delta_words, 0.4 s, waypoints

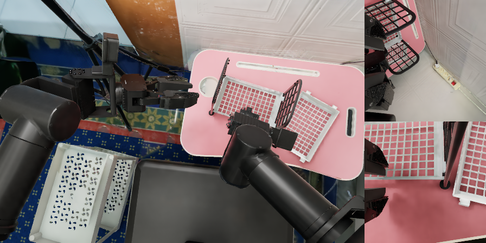R 128 824 144, 8 97 23, -34 25 -91, 21. L -27 560 175, 92 36 13, 34 -63 -70, 37. Camera 867, -8 98 18, 100 8 0

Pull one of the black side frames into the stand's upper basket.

R right 2 up 2 away 4 tipaway 1 tipright 1 close 21 L right 0 close 2
